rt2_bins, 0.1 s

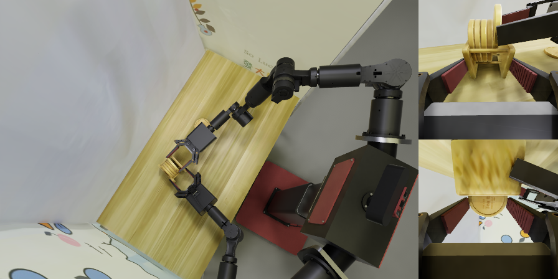R 573 155 87, 31 93 -21, -95 32 0, 75. L 542 183 39, 89 -27 -38, -29 -96 0, 75. Camera 340 247 1478, 11 -19 -98, -87 -49 0

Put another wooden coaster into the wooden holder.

0 128 128 128 128 128 128 50 128 128 128 128 128 128 50
